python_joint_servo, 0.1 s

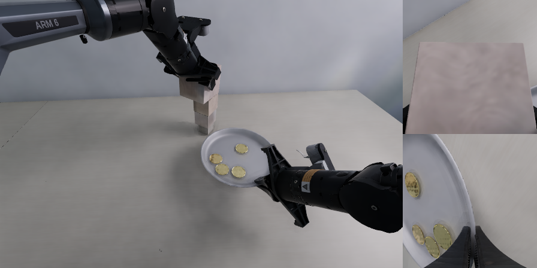R joints 25 83 -17 3 -11 89, 245 -151 67, 55 34 -76, -66 -38 -65, 3. L joints -35 119 -110 0 50 1, 462 -5 212, 50 -32 -81, -56 -83 -2, 79. Camera 16 -16 443, 72 1 -69, -1 -100 -2
right.servo_j([0.444, 1.442, -0.299, 0.051, -0.198, 1.550])
right.gripper.move(0.003)
left.servo_j([-0.611, 2.084, -1.925, 0.001, 0.871, 0.017])
left.gripper.move(0.079)

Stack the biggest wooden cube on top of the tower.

right.gripper.move(0.000)
left.servo_j([-0.605, 2.122, -1.939, -0.015, 0.792, 0.016])
left.gripper.move(0.038)
